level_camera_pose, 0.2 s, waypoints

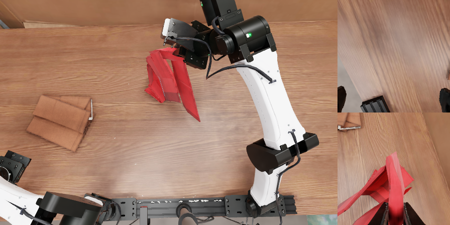R 22 564 372, -58 75 33, 21 -25 94, 11. L -455 736 51, -16 99 6, 34 0 94, 90. Camera 906, 0 94 33, 100 0 0
R505641343442575533521475594011 L386684263484599506534500594090

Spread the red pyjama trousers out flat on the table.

R505641344443575533521475595000 L386684263484598506534500594090
